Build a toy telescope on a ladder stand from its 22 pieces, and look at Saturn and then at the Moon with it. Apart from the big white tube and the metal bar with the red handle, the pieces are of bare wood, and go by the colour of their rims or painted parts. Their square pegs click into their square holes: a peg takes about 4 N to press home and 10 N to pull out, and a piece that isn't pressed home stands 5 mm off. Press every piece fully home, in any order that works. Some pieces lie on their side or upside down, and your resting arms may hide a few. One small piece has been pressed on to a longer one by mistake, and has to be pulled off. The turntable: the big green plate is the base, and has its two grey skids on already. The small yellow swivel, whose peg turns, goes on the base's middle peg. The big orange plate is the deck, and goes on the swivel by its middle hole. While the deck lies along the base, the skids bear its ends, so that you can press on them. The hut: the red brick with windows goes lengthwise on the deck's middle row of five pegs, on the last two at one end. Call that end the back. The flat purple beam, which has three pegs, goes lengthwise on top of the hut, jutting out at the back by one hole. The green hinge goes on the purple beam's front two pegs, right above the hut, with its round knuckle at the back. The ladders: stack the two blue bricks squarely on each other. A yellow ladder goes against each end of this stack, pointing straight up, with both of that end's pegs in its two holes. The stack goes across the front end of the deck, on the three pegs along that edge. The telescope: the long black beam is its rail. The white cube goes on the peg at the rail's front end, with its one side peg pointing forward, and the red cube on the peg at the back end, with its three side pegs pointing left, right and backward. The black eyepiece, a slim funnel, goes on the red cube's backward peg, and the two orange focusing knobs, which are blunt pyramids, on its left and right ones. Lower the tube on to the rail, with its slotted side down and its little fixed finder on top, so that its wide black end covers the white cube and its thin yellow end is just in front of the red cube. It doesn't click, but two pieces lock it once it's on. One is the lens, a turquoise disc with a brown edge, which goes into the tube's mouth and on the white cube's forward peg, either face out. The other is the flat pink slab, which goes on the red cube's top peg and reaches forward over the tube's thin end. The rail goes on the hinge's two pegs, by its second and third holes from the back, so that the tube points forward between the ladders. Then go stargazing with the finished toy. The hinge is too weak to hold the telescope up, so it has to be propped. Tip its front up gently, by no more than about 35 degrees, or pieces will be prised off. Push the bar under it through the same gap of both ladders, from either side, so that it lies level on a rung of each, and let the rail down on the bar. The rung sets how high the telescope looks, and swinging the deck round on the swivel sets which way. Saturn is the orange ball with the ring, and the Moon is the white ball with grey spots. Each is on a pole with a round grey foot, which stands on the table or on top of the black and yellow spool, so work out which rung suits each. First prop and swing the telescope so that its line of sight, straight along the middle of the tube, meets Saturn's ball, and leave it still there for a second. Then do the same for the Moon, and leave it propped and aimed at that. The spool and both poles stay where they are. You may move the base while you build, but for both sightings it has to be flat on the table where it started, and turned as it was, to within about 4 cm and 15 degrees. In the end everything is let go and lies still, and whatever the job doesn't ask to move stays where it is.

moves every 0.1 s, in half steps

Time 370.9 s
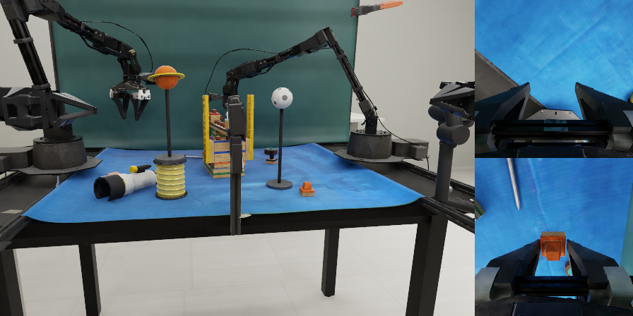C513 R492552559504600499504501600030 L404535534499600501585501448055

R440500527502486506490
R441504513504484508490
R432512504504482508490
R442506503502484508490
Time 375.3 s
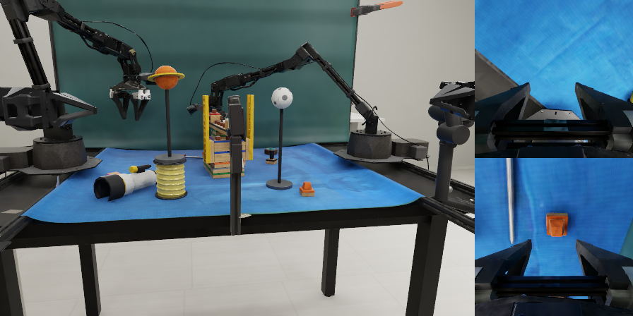C513 R479560560502600499488501599056 L404535534499600501585501448055

R535400516505510522500
R541402514507510522500
R548408509507512522500
R550410505507512524500
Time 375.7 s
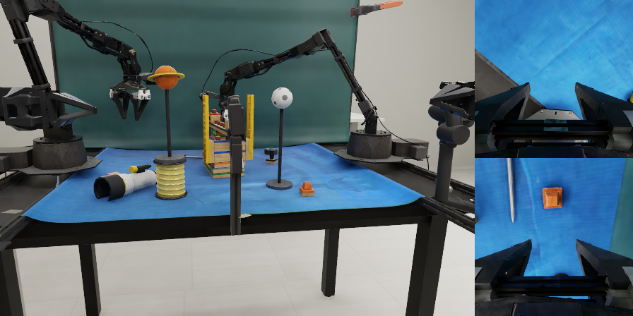C513 R488551562494600502494498600056 L404535534499600501585501448055

R554416499507512524500 L522498509500514500500
R559420491507514524500 L539500518500524500500
R557426481507514524500 L565500526500536500500
R553432475509514527500 L574500530500540500500
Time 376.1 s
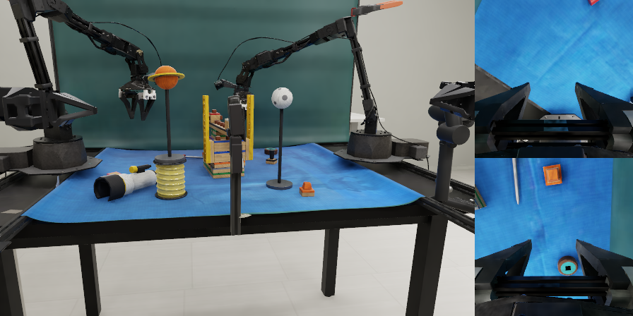C513 R499542559484599506503495600056 L411535537499600501577501436055

R535446482507510520500 L557500521500528500500
R531454478505510520500 L557502521500526500500
R536458470505512520500 L565502526500530500500
R532458470505510520500 L565502524502530500500
